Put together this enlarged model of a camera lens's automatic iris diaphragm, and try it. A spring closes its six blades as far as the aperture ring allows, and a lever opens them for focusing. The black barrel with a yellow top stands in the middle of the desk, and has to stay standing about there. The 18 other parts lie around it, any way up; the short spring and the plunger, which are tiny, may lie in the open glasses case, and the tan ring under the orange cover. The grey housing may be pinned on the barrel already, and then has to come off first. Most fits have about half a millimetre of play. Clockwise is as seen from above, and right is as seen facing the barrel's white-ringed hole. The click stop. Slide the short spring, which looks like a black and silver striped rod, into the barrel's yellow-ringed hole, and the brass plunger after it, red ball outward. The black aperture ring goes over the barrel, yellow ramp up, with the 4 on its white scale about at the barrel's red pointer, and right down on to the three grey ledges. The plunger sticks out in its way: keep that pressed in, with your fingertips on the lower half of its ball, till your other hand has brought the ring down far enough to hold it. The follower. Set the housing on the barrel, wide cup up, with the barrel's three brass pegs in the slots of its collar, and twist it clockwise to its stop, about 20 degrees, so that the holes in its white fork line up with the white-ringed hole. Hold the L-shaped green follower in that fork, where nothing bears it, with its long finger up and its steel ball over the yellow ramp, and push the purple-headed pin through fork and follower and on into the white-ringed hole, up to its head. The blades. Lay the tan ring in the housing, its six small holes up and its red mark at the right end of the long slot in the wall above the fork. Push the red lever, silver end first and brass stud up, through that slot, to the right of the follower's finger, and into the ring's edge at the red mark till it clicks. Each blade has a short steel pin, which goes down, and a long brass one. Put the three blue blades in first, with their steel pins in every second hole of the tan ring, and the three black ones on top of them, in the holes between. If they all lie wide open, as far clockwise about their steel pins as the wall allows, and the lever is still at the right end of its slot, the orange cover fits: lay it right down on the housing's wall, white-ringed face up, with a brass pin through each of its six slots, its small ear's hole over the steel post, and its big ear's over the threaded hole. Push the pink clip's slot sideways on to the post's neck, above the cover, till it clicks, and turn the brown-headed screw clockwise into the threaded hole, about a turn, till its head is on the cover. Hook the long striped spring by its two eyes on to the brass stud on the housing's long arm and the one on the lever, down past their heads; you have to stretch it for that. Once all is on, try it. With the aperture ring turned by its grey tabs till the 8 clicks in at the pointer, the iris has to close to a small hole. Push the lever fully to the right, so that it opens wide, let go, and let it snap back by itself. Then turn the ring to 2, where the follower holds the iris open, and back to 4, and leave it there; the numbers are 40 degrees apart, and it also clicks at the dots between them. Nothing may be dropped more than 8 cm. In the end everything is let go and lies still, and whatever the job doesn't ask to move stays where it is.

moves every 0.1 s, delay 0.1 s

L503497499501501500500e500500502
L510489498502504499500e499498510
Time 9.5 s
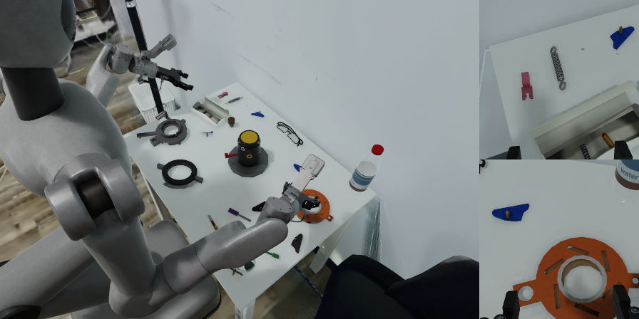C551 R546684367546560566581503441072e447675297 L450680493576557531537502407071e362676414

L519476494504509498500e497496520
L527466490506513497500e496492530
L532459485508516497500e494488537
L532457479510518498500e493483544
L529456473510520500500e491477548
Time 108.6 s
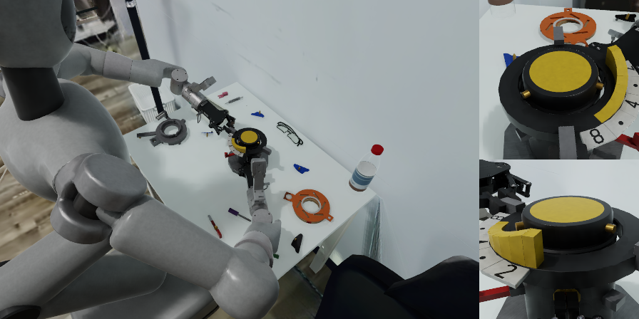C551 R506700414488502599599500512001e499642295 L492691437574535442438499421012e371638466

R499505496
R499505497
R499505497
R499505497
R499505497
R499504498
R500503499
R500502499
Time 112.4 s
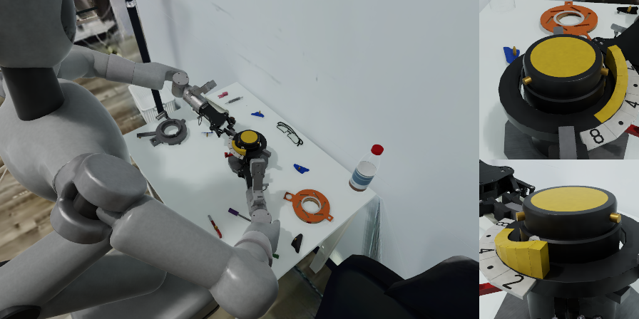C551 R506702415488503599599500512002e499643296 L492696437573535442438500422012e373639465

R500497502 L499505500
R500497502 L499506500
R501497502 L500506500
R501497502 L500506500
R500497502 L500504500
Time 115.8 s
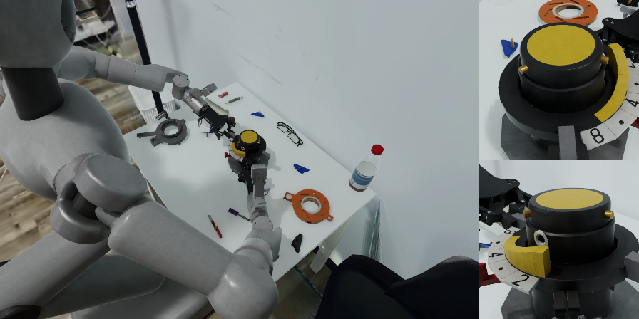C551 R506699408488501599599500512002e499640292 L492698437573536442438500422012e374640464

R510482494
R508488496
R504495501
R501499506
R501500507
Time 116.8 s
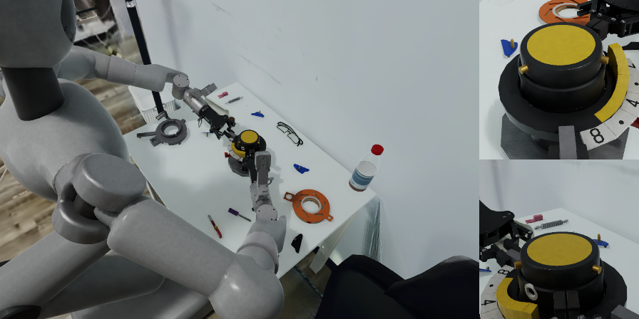C551 R508690413488501599599500512002e500636290 L492698437573536442438500422012e374640464

R501506503
R501506501
R502506498
R502507497
R502507497
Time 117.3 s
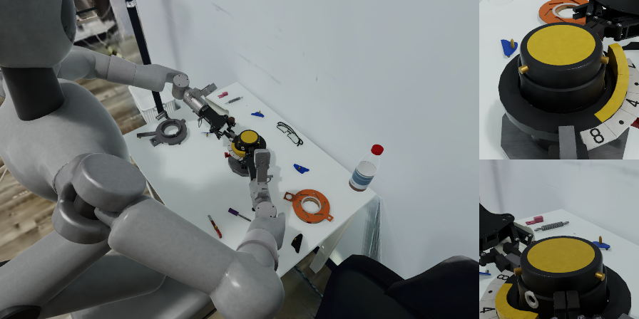C551 R508690415488501599599500512002e501636292 L492698437573536442438500422012e374640464

R502507497
R502507496
R502506496
R501505497
R501505497
R501505497
R501505497
R501505497
R501504497
R501503498
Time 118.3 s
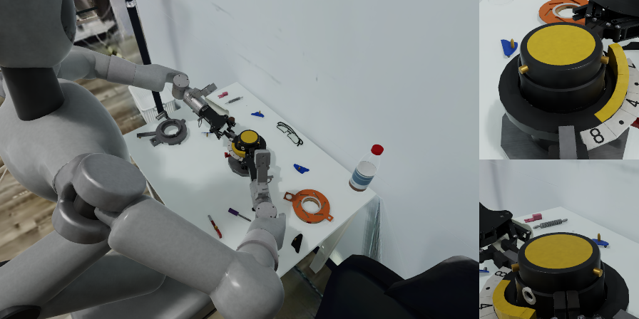C551 R509691414488502599599500512002e501637292 L492698437573536442438500422012e374640465

R500502499
R500502499
R499502499
R499502499
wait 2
R499504499 L500500499501499501490
R499506499500501501500
R498507499 L500498500
R497507500 L500497500
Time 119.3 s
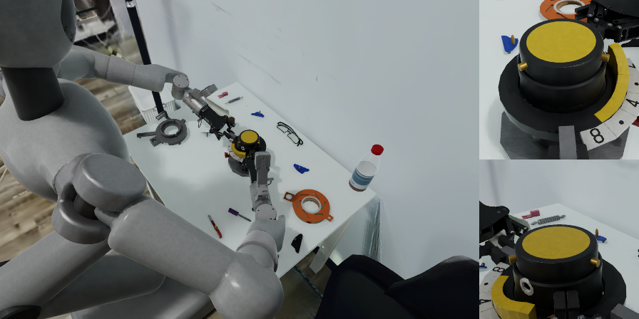C551 R509693414489502599599500511002e500637292 L492699437573538443439500421012e374640465

R499505500 L500499500
R499504501 L500500500
R499504501 L500502500
R498504501 L500503500
R498504500 L500503500
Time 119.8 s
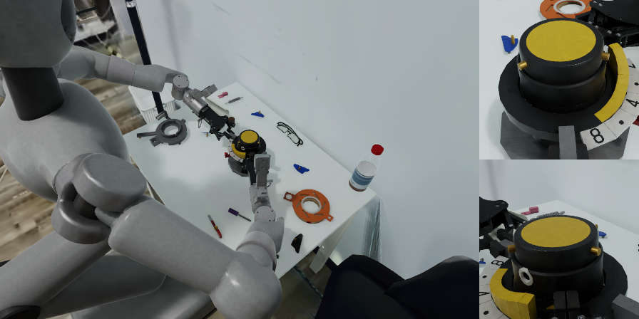C551 R509695414490502599599500510002e500639293 L492700437573537443438500421012e374640465

R498504500 L500503500
R498504500 L500502500
R498506500 L500502500
R498506500 L500502500
R498506500 L500502500
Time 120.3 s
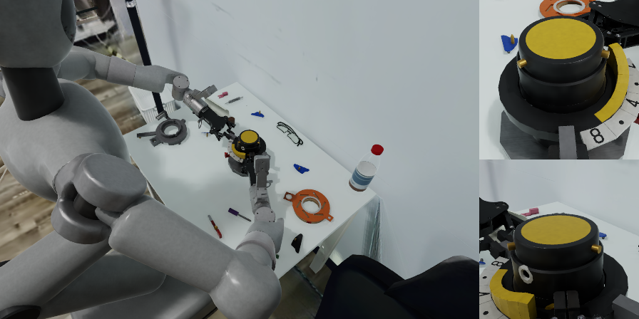C551 R509696414490501599599500510002e500639293 L492700437573537443438501421012e374640464

R498505499
R498505499
R498505499
R498505499
R498505499
R498505499
R498505499
R498505499
R498505499
R498505499
R498505499
R498505499 L500502500500500500514
R498505499 L500502500500500500507
R498505499 L500502500500500500505
R498505499
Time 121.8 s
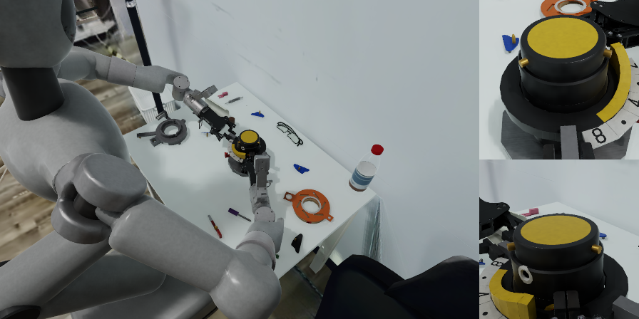C551 R509696414490501599599500510002e500639293 L492700437574537443439501421019e374640464

R498505499
R498505499
R498505499
R498505499
R498505499
R498505499
R498505499
R498505499
R498505499
R498505499
R498505499
R498505499
R498505499
R498505499
R498505499
R499499498 L491495506
R499493497 L483491513
R502493484 L475489518500498501513
R506493474 L472487517500496501513
R507496475 L477489514501495501509
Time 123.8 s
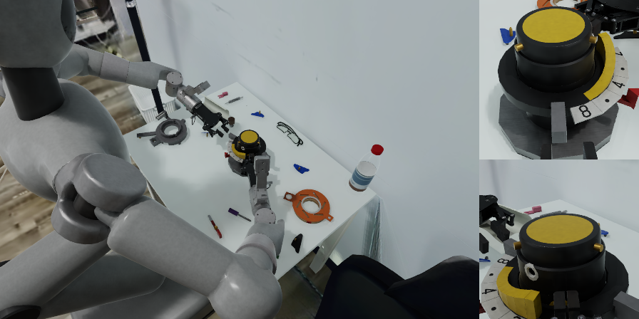C551 R509694410489503599599501511002e500637290 L484698441573538443439500421027e367637466

R505490478498499500540 L475492510502493501500
R505482479497497499540 L469493507502491502500
R510476478497497498536 L464495507501489503500
R508483488499499499517 L479496504500494502500
R508479489498499498507 L479498503501494502500
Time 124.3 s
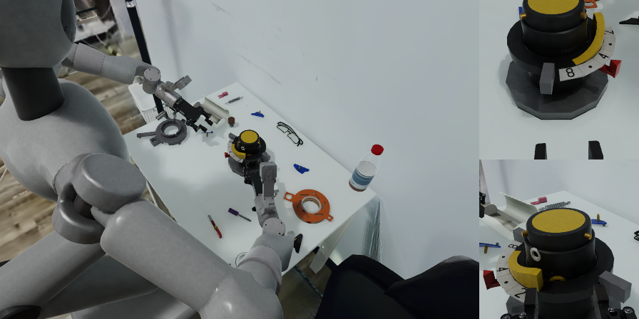C551 R511689399486508599599501514046e499628280 L469695445579542455450499413032e349628466

R506472485496496498500 L472498505502491503500
R512465481496496497500 L463500506502490504500
R512465482497496498500 L462502504501490504500
R511465482497496498500 L462503504501489504500
R511466482496496497500 L463504504501489504500
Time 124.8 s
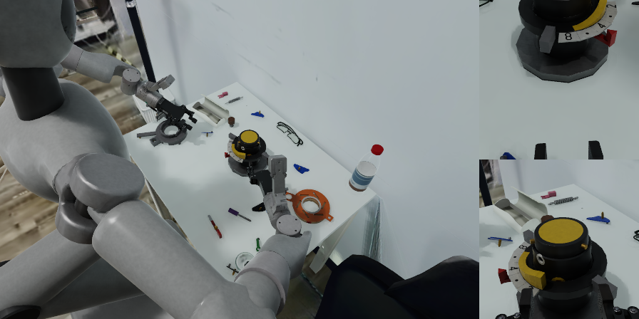C551 R514678390479516596598502521049e497618272 L454695448583547469465500406032e336618463

R508476490498498498500 L478503501501494503500
R508476490499498498500 L477504502501494503500
R505472485497496498500 L470504504501491503500
R511466482496497497500 L462508504501490504500
R507477490498498498500 L478505502501494502500
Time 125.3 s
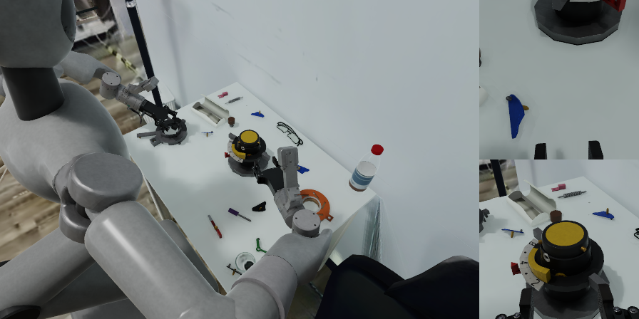C551 R517666382473525593596502527049e493611265 L439697450584552483480501402032e328607459

R507477490499498498500 L478506502501494503500
R505472485497496498500 L471506504501492503500
R510466482496496497500 L463509504501490504500
R507477490498497498500 L463511504502490504500
R505489498 L463512503501490504500
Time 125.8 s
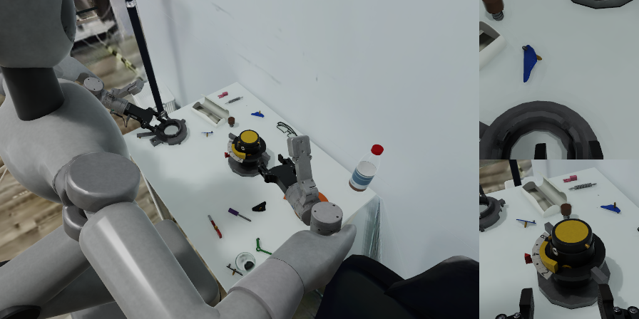C551 R519655374468531589594502533049e489607261 L425700452583556497494503400032e324599456

R501496501 L466511503501491504500
R500496501 L478508502501494503500
R500497501 L483507501500495502500
R500497501 L483506502500495502500
R500497501 L483507502501495502500
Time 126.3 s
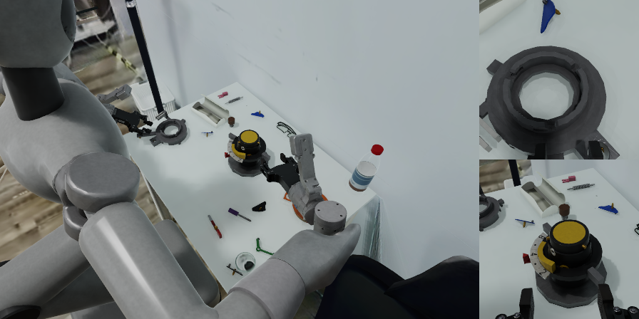C551 R520654374468532589594502533049e489607261 L412704453580560508507504400032e323595454

R500497501 L487505502501496501500
R500497501 L489505501500497501500
R500497501 L491504502
R500497501 L492504502501498501500
L493503503
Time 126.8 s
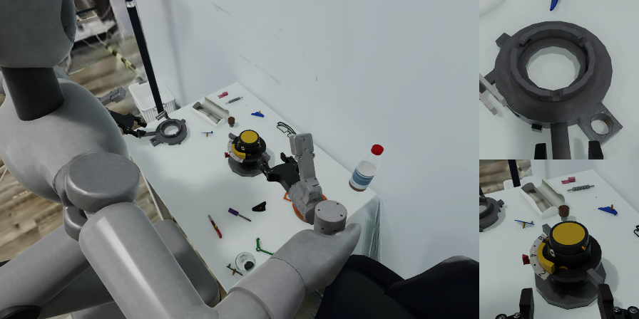C551 R520654374468531589594501533049e489607261 L406707454578561513512505401032e323595454

L494503501500498501500
L493503502500497501500
L494502501
L497501501
hold
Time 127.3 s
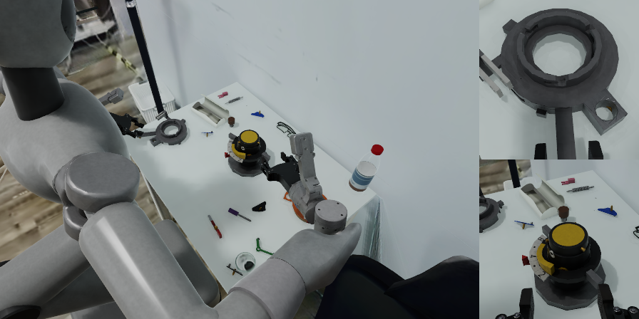C551 R520653374468531589594501533049e489607261 L404708454577562515515506401032e324595454

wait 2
L506506503501500501496
L512510503
L516508503
L513506505
L511505505
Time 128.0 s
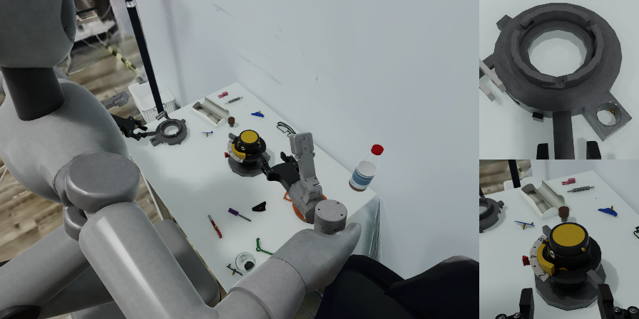C551 R520653374468531589594501533049e489607261 L407712454576563515515506401029e324599456

L510503504
L509502504
L508502504
L508502504
L506500503
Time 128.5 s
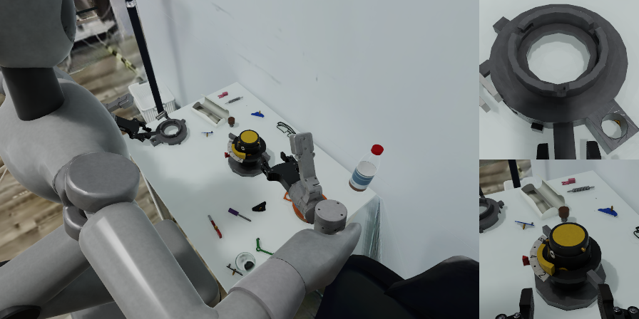C551 R520653374468531589594501533049e489607261 L410715455576563515515506401029e325603457

L506500503501499499493
L506500504500499499493
L505500503500500499495
L504499503
L503498502
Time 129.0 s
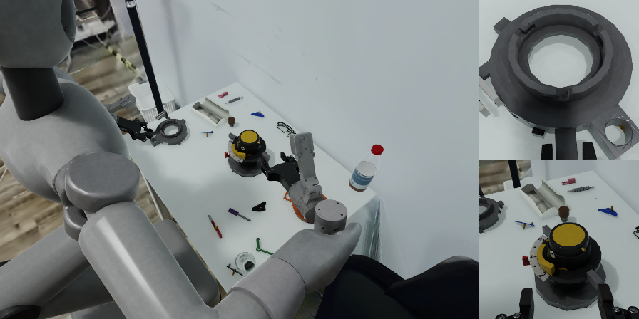C551 R520653374468531589594501533049e489607261 L411716455576563516516506401022e326604457

L503498502
L503498502
L503498502
L503498502
L503498502
L502498502
L501499501
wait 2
L501499501500500500479
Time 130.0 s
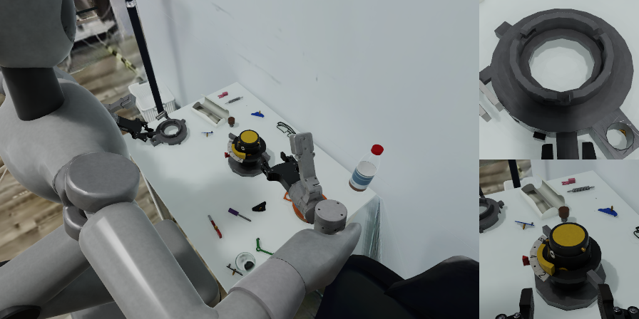C551 R520653374468531589594501533049e489607261 L411715456577562516515506401022e326604457

L501499501500500500479
L500500500500500500486
L500500500500500500485
L500500500500500500485
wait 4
R491506509503504504472 L500491500
R481512519505508509472 L500483500
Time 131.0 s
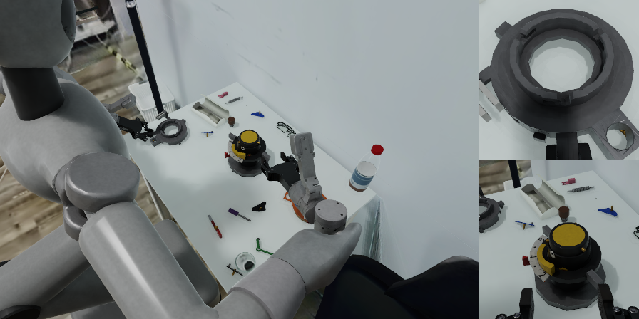C551 R520653375469530590595501532045e489607261 L411715456576563516515506401016e326604457

R479517515503506509481 L501483501
R479516515504506509495 L505482497496500499490
R477516520505508511500 L509478493491501498490
R477516516503506509500 L510480495493501498490
R478515516504506509500 L511485494491500498490
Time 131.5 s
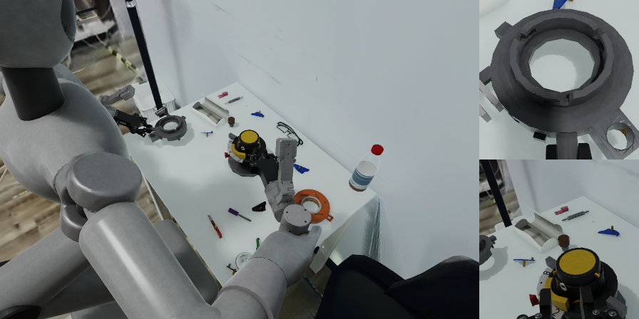C551 R511659385478517596597514519022e489608262 L413706454577563510515498401016e324597455

R477516520505508511500 L514487488487500497490
R477516517503505510500 L512489491490501497490
R477515517504505510500 L512490491489501497490
R477516520505508510500 L514489490486501497490
R476516517503506509500 L512490493490501497490
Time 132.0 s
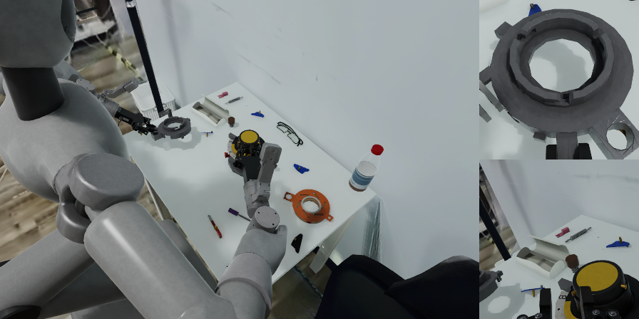C551 R502664395490505599596528508022e493614266 L419701448579561496514475404016e323595454

R476515517504506510500 L513490492490501497490
R476516520505508511500 L514489488486501497490
R476516517504505510500 L513489491489500497490
R485509508502501505500 L514489490488500497490
R496506501 L517487486484501496490
